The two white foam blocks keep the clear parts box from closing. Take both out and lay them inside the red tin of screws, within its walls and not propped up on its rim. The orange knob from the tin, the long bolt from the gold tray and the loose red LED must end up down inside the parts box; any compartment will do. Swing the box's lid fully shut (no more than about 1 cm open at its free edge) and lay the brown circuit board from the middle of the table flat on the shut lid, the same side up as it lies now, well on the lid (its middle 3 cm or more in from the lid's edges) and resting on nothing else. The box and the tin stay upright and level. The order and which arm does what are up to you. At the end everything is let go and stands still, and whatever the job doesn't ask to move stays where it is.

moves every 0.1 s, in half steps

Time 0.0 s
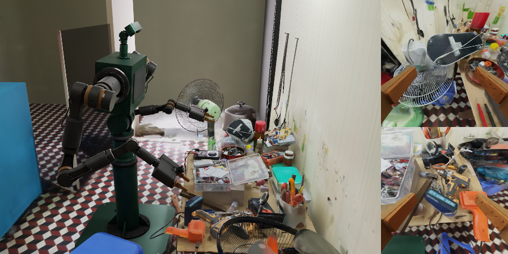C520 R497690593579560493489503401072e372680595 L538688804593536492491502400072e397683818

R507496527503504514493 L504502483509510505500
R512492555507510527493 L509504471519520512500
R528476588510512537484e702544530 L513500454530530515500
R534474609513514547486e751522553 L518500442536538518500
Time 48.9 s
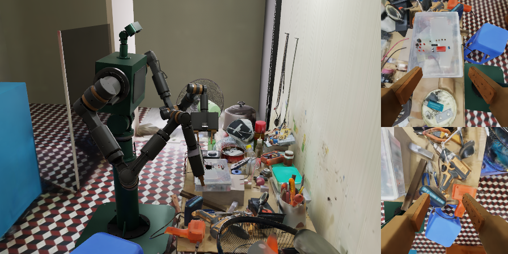C520 R513683586526597500502499400039e441663559 L518675677500581441400500499058e482662771

L491480525
L498496504
hold
hold
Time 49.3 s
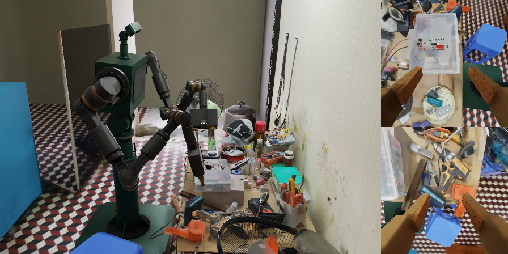C520 R513683586526597500502499400039e441663559 L517673679501581441400500499058e481663771

hold
hold
hold
hold
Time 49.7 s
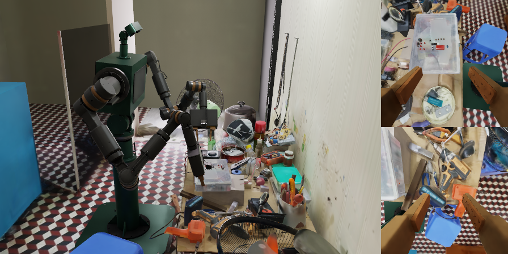C520 R513683586526597500502499400039e441663559 L517673679501581441400500499058e481663771

hold
hold
hold
hold
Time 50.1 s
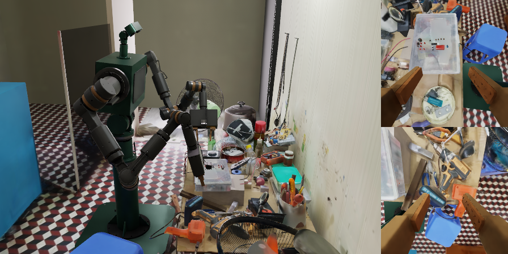C520 R513683586526597500502499400039e441663559 L517673679501581441400500499058e481663771

hold
hold
hold
hold
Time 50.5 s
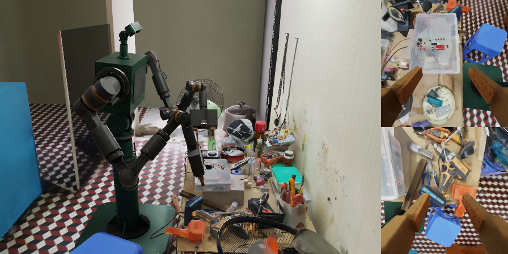C520 R513683586526597500502499400039e441663559 L517673679501581441400500499058e481663771

done
